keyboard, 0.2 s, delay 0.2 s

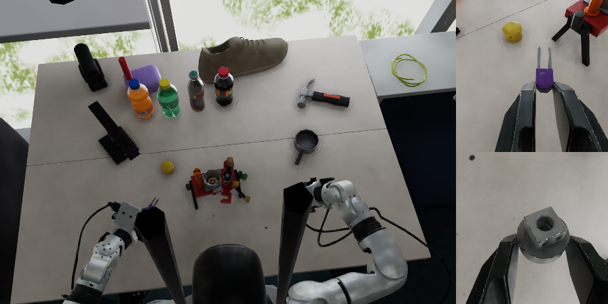R 179 960 336, -46 85 24, -19 -37 91, 36. L -222 939 285, 38 54 76, 90 -1 -44, 13. Camera 1047, -1 90 44, 100 1 0

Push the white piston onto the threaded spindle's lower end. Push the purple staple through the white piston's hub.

R> a39 f1 w4 k3 e3 j8 x36 L> d37 r6 w12 e11 x13
